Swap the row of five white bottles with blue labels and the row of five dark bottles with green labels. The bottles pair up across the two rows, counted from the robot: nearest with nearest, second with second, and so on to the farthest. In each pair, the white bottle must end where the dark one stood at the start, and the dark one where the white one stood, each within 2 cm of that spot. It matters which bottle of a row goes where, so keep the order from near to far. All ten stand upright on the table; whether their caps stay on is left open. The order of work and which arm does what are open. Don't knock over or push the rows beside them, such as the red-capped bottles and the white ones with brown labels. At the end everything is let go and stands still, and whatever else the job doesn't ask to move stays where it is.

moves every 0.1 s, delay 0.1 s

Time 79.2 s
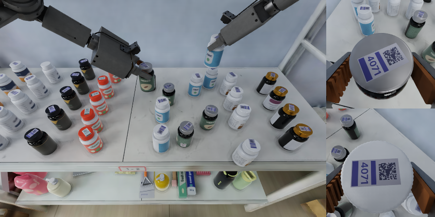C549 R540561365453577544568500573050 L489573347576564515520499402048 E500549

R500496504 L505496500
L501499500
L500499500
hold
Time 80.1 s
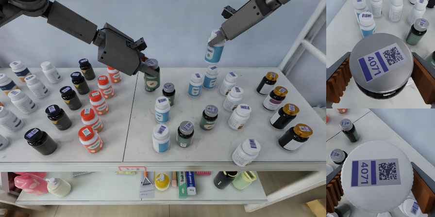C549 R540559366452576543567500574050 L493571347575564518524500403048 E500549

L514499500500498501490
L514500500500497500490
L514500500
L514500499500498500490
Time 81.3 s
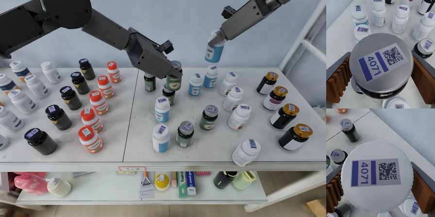C549 R539559366452576543567500574050 L510573347572564527535499406048 E500549

L513506500501498500490
L512506500500497500490
L512506499
L512507499500498501490
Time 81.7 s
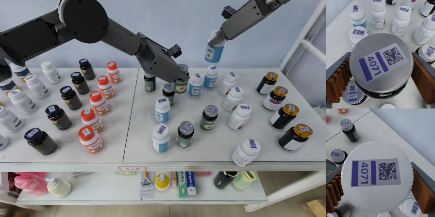C549 R539560366452576543567500574050 L516576346571564529538500408048 E500549

L512507500500497500490
L512507500
L511508500501498500490
L511509499
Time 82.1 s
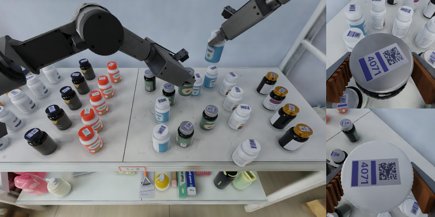C549 R540560366452576543567500574050 L521579347570564532542500409048 E500549

L511509499500498501490
L511509499
L510509499500498500490
L509510500
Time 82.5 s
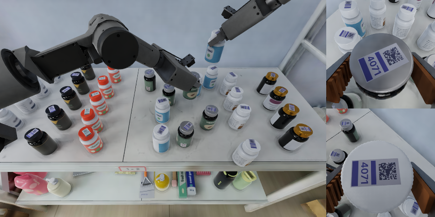C549 R540560366452576543567500574050 L525582346569564534544500410048 E500549

L509510500501499500490
L509510500500498500490
L509511500
L509511499500499500490
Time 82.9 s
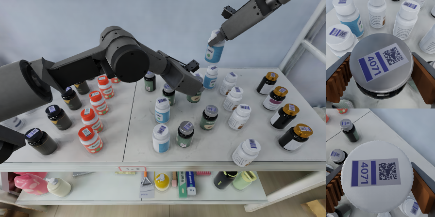C549 R540560366452576543567500574050 L528587346568564536547500412048 E500549

L508511499500498500490
L507512500
L506512500
L506512499500499500490
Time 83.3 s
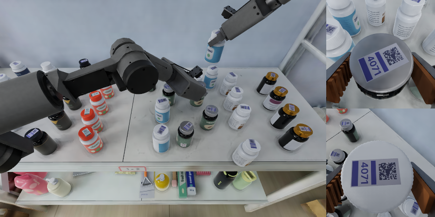C549 R540560366452576543567500574050 L531592346567564537548499413048 E500549

L504513500
L503513500
L502513500
L501513499
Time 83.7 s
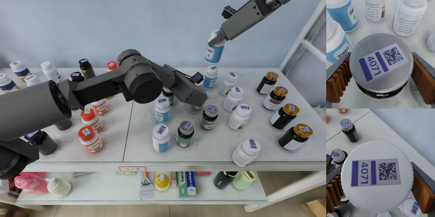C549 R540560366452576543567500574050 L533597346567564537549499413048 E500549

L500510500
L500507500
L500503500500500500514
L500500500501500500514
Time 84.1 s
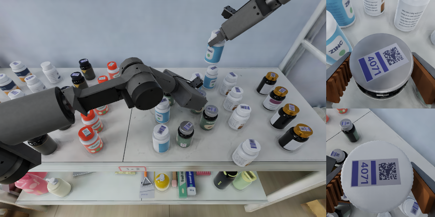C549 R540560366452576543567500574050 L533601346567564538549500413056 E500549

L500500500501500500506
hold
hold
hold
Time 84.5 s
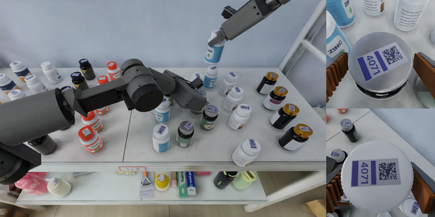C549 R540560366452576543567500574050 L533601346567564538549500413061 E500549

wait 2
L500490500
L500481500
L498469500
L495460500
L483463500499502501500
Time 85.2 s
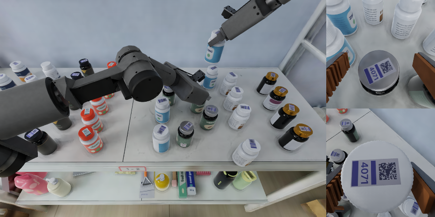C549 R540560366452576543567500574050 L533592345567564538549500413061 E500549

L471470500499503501500
L464473501499502501500
L463474501500503501500
L463474501500503501500
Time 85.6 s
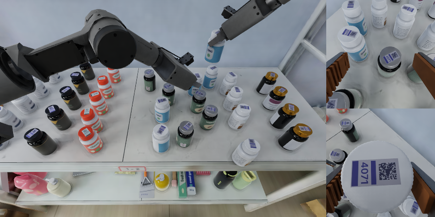C549 R539560366452576543567500574050 L521579345568565534545500411061 E500549

L463475501499503501500
L463475500499503501500
L464475500499503501500
L464475500499503501500
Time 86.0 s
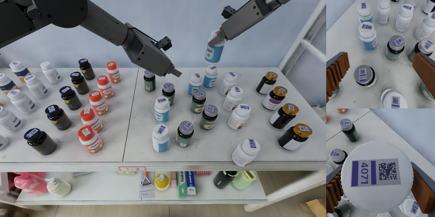C549 R539560366452576543567500574050 L506569346568567530540500409061 E500549

L464475500499503501500
L463474500499503501500
L463475500499503501500
L464475500500503501505
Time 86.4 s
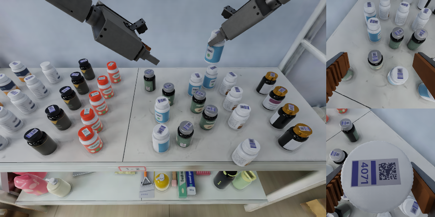C549 R539560366452576543567500574050 L490559345568569526535500406061 E500549

L464475500500503501505
L468477500499503501500
L472480499499503501500
L485489499
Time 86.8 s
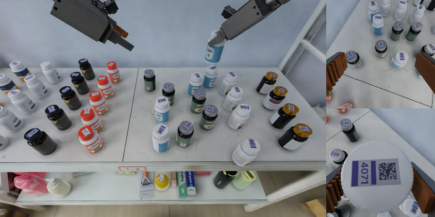C549 R539560366452576543567500574050 L474548346568570522531500405066 E500549

L496497500
hold
hold
R496503498
R492506497
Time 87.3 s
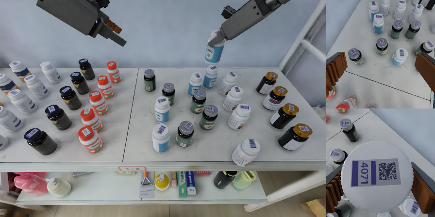C549 R539560366452576543567500574050 L473547346568570522530500405066 E500549

R490507497
R489507496
R489506496
R489506496
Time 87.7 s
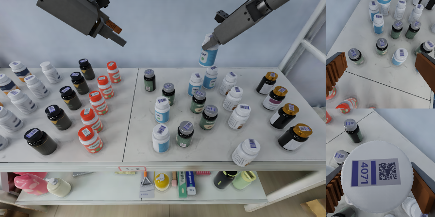C549 R534562364452576543567500574050 L473547346568570522530500405066 E500549

R489506496
R489506496
R489506496
R488506496500499499490
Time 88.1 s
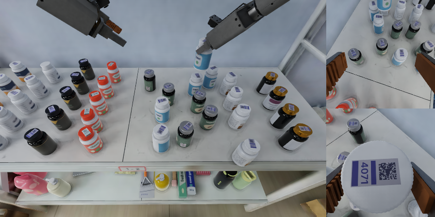C549 R530564363452576543567500574050 L473547346568570522530500405066 E500549

R488505496
R487504495
R488504496
R488504496
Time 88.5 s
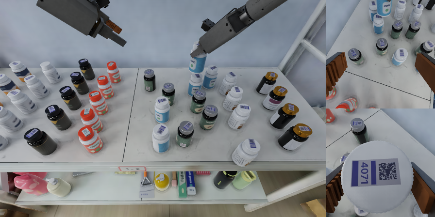C549 R526566362453577543567500574050 L473547346568570522530500405066 E500549

R488504495
R487504495
R487504496
R487503496
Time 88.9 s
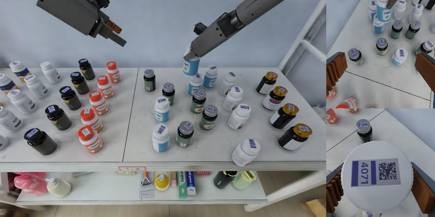C549 R520568360452577543567500574050 L473547346568570522530500405066 E500549

R487503495
R487503495
R487503496
R487503496500499500490
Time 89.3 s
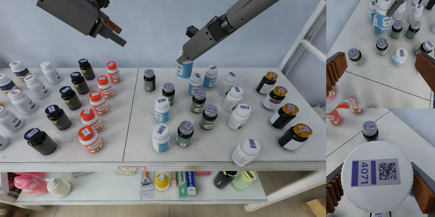C549 R515569358452577543567500574050 L473547346568570522530500405066 E500549

R487502495
R487502495
R487502495
R487502495
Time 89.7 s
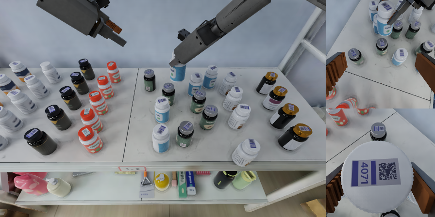C549 R509570356452577542566500575050 L473547346568570522530500405066 E500549

R488502496
R487502496
R487502495
R487503495
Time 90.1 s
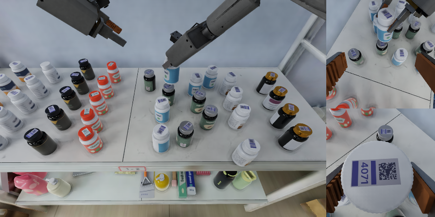C549 R504571354452577542566500575050 L473547346568570522530500405066 E500549

R487503495500499500490
R487503495
R487503496
R487503496
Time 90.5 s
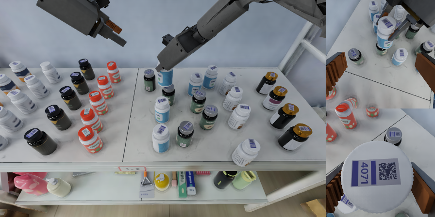C549 R498572352452577542565500576050 L473547346568570522530500405066 E500549

R487504495
R488505495
R488505495
R488506496
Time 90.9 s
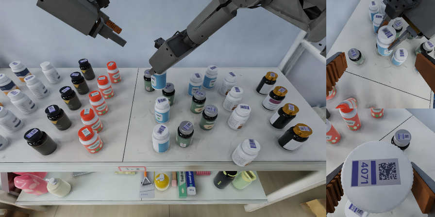C549 R494574350452577542565500576050 L473547346568570522530500405066 E500549

R488507496
R489508496
R490509496
R490509496500499500490
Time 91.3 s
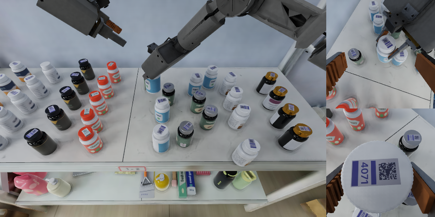C549 R489577349452577542565500576050 L473547346568570522530500405066 E500549

R491510497
R492511497
R494512497
R494512498
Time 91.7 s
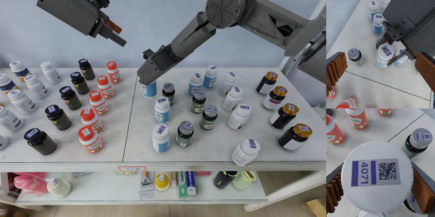C549 R486581348452577542565500576050 L473547346568570522530500405066 E500549

R495513498
R496513498
R497513499
R497513499
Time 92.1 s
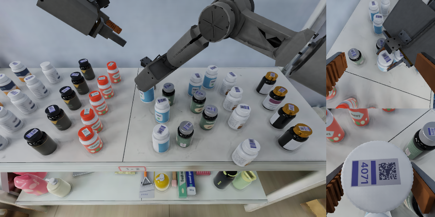C549 R484587347452577542565500576050 L473547346568570522530500405066 E500549

R497514499
R498514499
R499513499
R499513500
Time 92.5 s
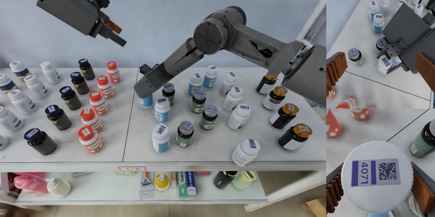C549 R482592347451577542565500576050 L473547346568570522530500405066 E500549

R500514500
R500514500
R500512500
R500510500
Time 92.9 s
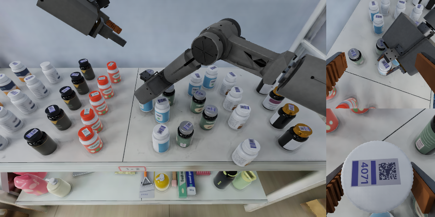C549 R482598347451577542565500576050 L473547346568570522530500405066 E500549

R500507500
R500504500
R500501500500500500514
R500500501500500500512
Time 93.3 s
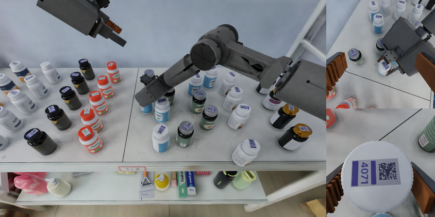C549 R482600347451577542565500576054 L473547346568570522530500405066 E500549

hold
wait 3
R500497500
R500494500
R500480500
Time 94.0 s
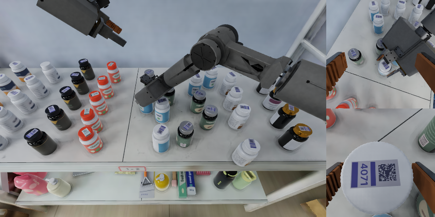C549 R482600347451577541565500576063 L473547346568570522530500405066 E500549

R501468500
R500465500
R500467500
R499481500
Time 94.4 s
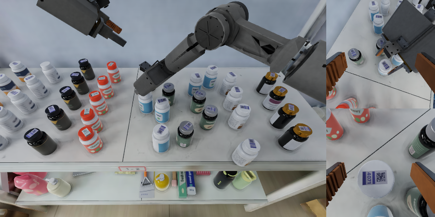C549 R483588347451577542565500576063 L473547346568570522530500405066 E500549

R499495500
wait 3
B505497495
B509494490
B512491486
